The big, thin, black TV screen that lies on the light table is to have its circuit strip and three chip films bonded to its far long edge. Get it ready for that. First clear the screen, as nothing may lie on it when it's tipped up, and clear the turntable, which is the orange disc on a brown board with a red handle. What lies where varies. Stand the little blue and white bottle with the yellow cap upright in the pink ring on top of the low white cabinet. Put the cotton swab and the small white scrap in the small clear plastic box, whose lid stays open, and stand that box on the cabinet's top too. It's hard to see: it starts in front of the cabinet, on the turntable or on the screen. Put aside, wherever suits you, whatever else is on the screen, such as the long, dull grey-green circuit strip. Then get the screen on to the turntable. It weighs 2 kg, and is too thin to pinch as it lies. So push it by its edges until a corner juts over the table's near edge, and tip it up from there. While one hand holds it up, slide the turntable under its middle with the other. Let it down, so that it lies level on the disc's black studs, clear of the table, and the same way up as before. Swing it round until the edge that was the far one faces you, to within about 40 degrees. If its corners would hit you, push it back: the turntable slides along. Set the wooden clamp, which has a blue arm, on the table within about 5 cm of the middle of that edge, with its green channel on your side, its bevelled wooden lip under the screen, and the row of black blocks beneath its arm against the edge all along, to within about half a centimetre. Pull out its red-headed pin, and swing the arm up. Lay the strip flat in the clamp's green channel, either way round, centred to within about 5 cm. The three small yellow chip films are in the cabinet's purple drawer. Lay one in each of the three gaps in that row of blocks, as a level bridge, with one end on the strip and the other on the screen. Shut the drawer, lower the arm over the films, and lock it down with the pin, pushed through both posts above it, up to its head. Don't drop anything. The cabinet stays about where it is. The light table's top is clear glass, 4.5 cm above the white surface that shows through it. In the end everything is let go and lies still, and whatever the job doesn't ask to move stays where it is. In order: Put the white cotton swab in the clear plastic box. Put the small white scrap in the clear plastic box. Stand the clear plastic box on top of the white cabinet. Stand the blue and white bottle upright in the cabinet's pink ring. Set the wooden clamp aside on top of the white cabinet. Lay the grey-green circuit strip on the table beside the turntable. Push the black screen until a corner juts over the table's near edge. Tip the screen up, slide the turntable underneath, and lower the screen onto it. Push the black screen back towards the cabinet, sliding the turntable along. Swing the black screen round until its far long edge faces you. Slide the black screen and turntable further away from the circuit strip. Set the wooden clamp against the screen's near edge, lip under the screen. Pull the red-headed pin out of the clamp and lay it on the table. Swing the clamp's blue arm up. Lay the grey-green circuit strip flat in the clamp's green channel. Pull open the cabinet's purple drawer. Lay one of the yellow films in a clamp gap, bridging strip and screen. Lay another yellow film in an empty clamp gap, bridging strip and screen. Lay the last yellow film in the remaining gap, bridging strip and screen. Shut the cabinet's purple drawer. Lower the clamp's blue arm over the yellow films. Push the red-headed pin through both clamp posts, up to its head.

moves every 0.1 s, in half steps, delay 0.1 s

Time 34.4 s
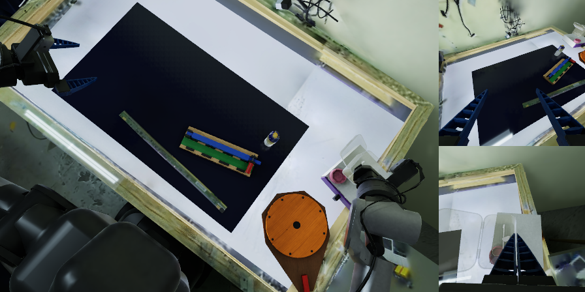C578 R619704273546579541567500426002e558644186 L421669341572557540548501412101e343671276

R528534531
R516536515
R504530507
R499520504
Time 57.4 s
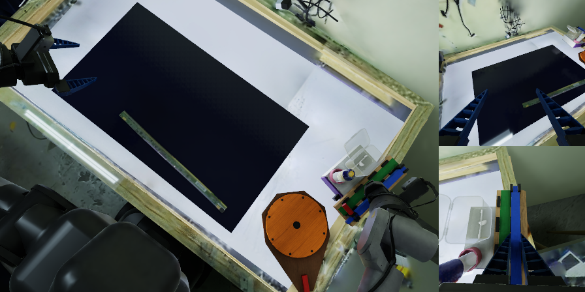C578 R628714260542584536564501424019e559647185 L421669341572557540548501412101e343671276

R501506496499500501515
R501506493
R501506493
R500508494
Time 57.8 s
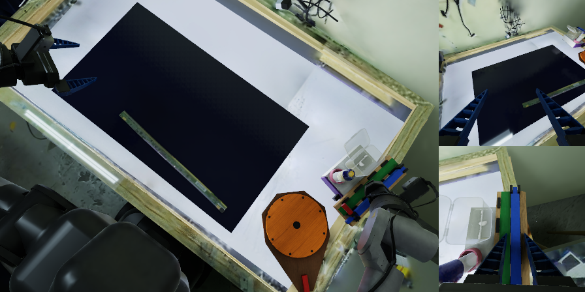C578 R628714260541583536565501424035e559647185 L421669341572557540548501412101e343671276

R500508494
R500508494
R500508494
R500508494
R500508494
R500508494
R499506496
R499506496
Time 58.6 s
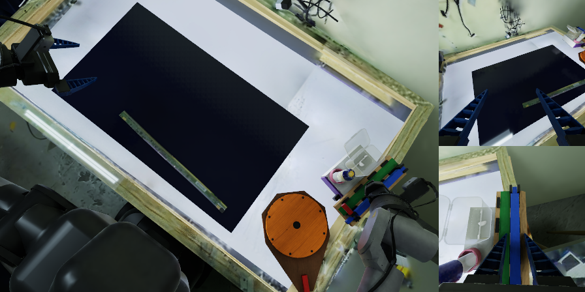C578 R628714260541584536564501424035e559647185 L421669341572557540548501412101e343671276

R499506496
R500504494
R500504494
R501504496
R501504496
R501504496
R501504496
R501504496
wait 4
R493484493
R484468487
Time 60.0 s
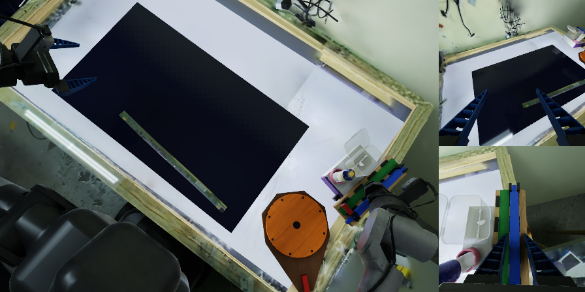C578 R628715259541584535564500424035e559646184 L421669341572557540548501412101e343671276

R469446480501498499500
R455438475501494499500
R428444471503486497500
R405454471504480496500
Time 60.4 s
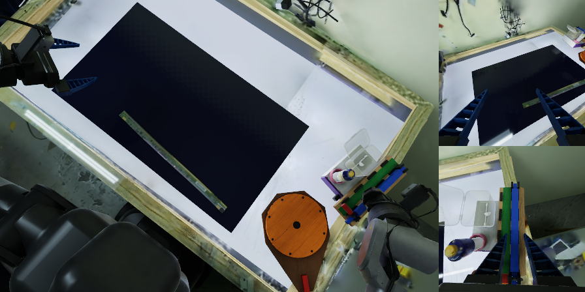C578 R620706254540584536567500425035e558641175 L421669341572557540548501412101e343671276

R391472485504474499500
R390484501504470499500
R386498519504466499510
R387506529506466500510
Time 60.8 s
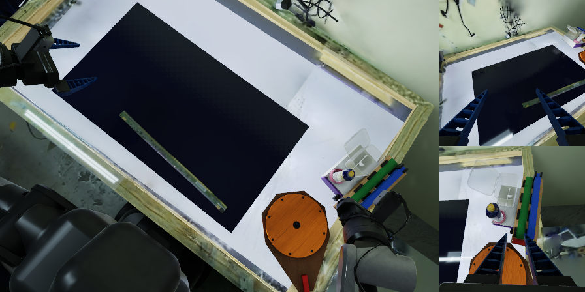C578 R599702252534583545580500439037e554637160 L421669341572557540548501412101e343671276

R386512533506464500506
R386514530503464500500
R384516532503464500500
R386514533506462500500
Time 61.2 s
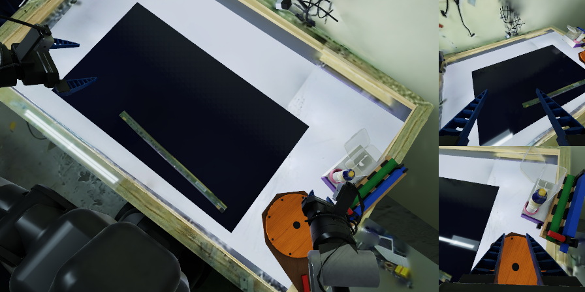C578 R575704258521581554592502461044e553637157 L421669341572557540548501412101e343671276

R383516533504462501500
R383516533503464500500
R381516535503462500500
R381516532504462501500
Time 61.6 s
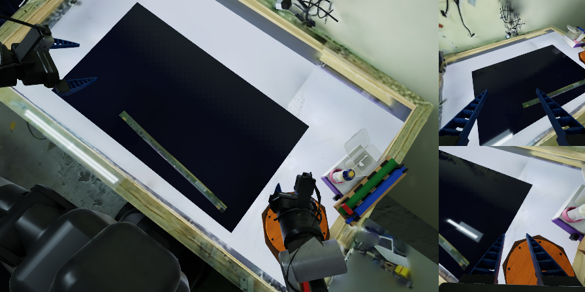C578 R552708265506580560599502487044e554638160 L421669341572557540548501412101e343671276

R381516532504462501500
R381516532504462501500
R381514532504462501500
R381516532503462500500
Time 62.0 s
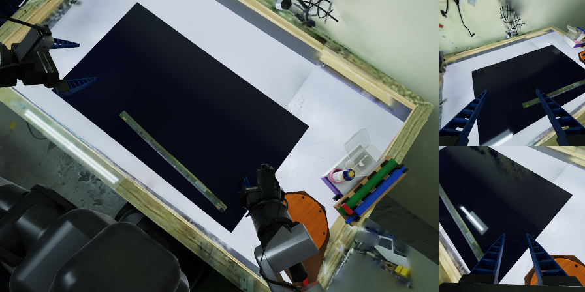C578 R529711271489578562599503514044e557640169 L421669341572557540548501412101e343671276

R380516530503462500500
R380514530504462501500
R380514530504464501500
R381514532504464501500e491512592
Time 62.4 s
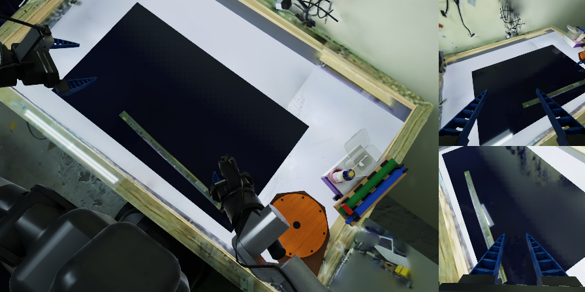C578 R505715277473577558592502539044e558643184 L421669341572557540548501412101e343671276

R381514532504462501500e482510595
R386514530503462500500
R393514529503466500500
R398512529504468501500
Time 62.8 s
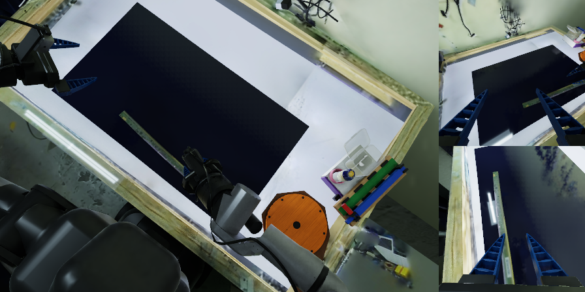C578 R482718284459575551578501562044e554646203 L421669341572557540548501412101e343671276

R421510520503476500500
R444506514501484501500
R473502507501492501500
R492500503
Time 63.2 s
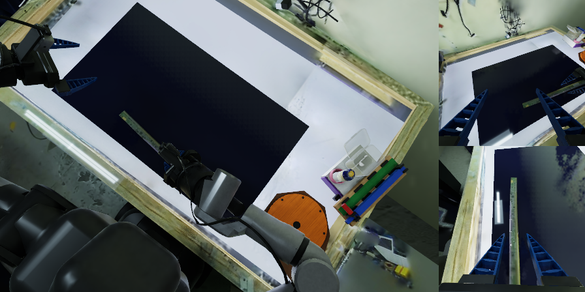C578 R468720287451574545568500573044e550649214 L421669341572557540548501412101e343671276

hold
hold
hold
R494512500
R494526500
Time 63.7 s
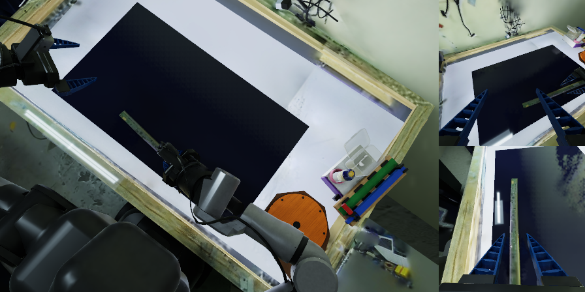C578 R467721288450574546568500574044e549650215 L421669341572557540548501412101e343671276

R494538497
R496542499
R497536497
R499530499
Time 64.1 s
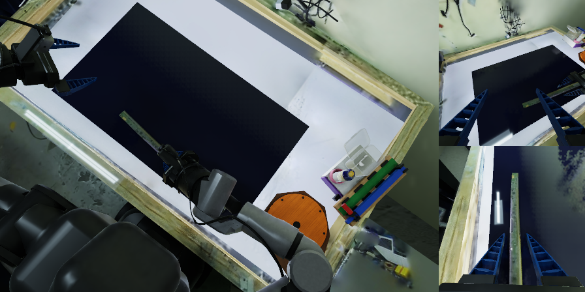C578 R466728288450574546568500574044e549654216 L421669341572557540548501412101e343671276

R499520499
R499514499
R499506499
hold
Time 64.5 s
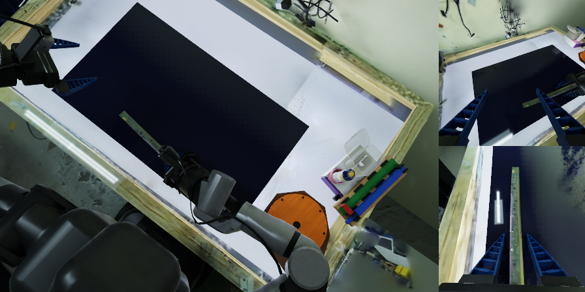C578 R466731288450574546568500574044e549657217 L421669341572557540548501412101e343671276

hold
hold
R501502499499500499460
R501500499499500499460
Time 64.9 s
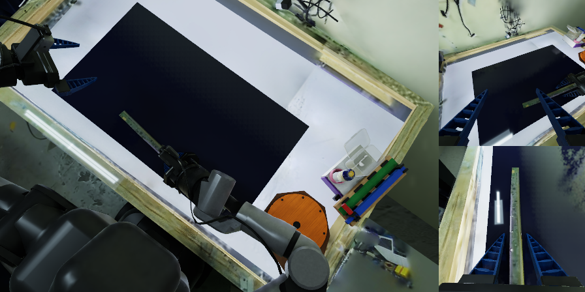C578 R466731288450574546568500574038e549657217 L421669341572557540548501412101e343671276

R501500499499500499469
R500502500500500500478
R500502500500500500478
R500500500500500500478
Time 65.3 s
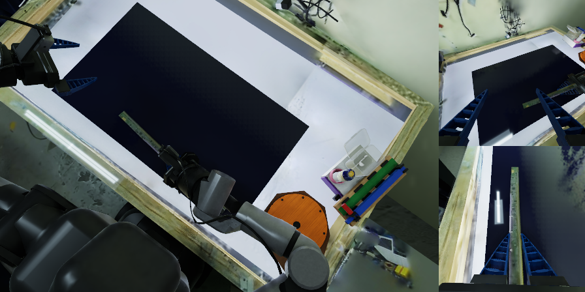C578 R466731288450574545568500574023e548656217 L421669341572557540548501412101e343671276

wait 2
R501476499
R501450499
R527440481504498499490
R551448460504496499490
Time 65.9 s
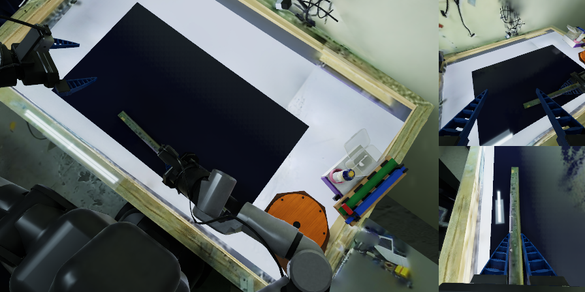C578 R467726286450574544567501574023e550653214 L421669341572557540548501412101e343671276

R572470439501496499490
R582484429500496500490
R587492423500496500490
R587494423
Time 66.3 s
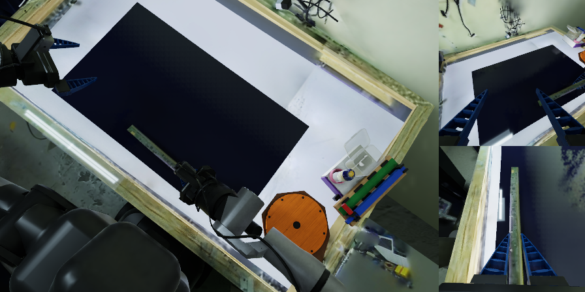C578 R481721273449574543563500577023e556646196 L421669341572557540548501412101e343671276

R586494422499498501490
R587494423499498501490
R582494423501500501490
R575496422500500500490
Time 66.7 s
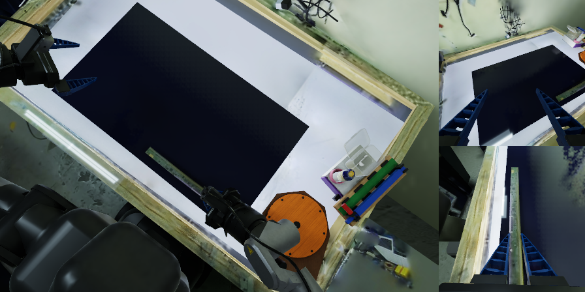C578 R498720256447574540560500580023e558644171 L421669341572557540548501412101e343671276

R558500416
R549504416
R533508409500500500490
R524510408
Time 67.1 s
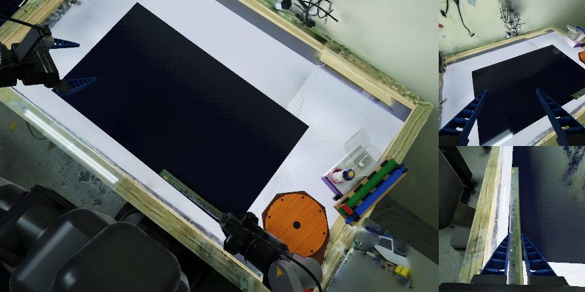C578 R508720239446574540559499581023e551640151 L421669341572557540548501412101e343671276

R516510407
R515510405
R514512407
R514512407
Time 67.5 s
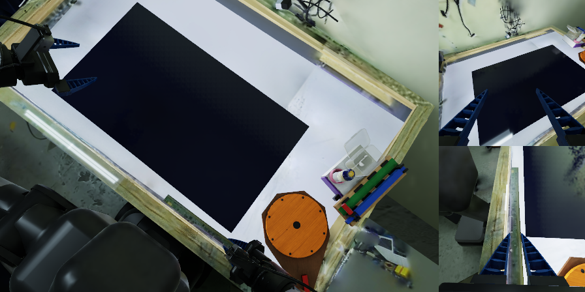C578 R512722220446574540558499581023e541634138 L421669341572557540548501412101e343671276

R511514421
R511516435
R508520463
R506524486
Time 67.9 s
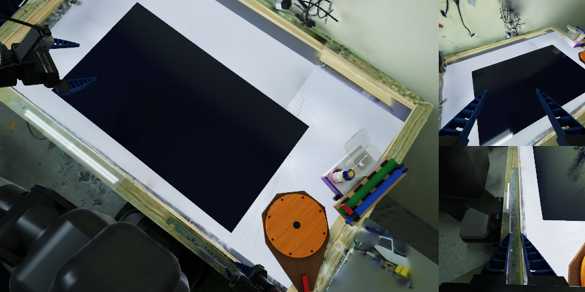C578 R514725205446574540559500581023e532630131 L421669341572557540548501412101e343671276

R501526499
R500526500e520498520
R500520500e517494520
R500514497
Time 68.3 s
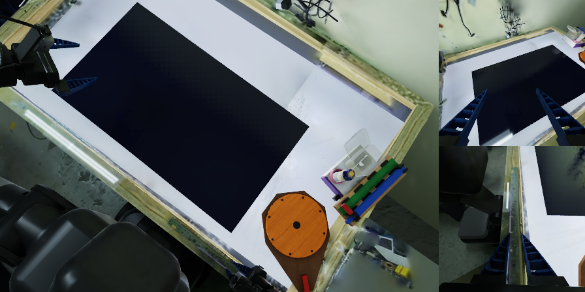C578 R514730204446574540559500580023e534630132 L421669341572557540548501412101e343671276

R503506500500500500514
R503502503500500500514
R501500501500500500512
hold
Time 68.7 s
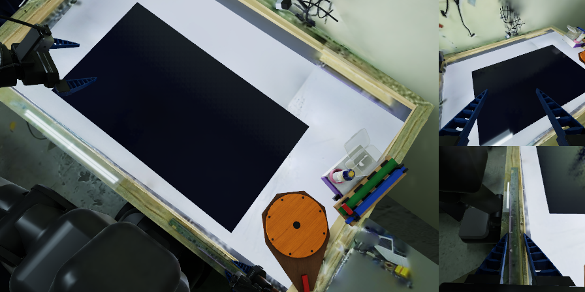C578 R514732204446574540559500580034e536630134 L421669341572557540548501412101e343671276

hold
hold
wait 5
R501482501 L486518509501510510460
R501464501 L469538517502520518460
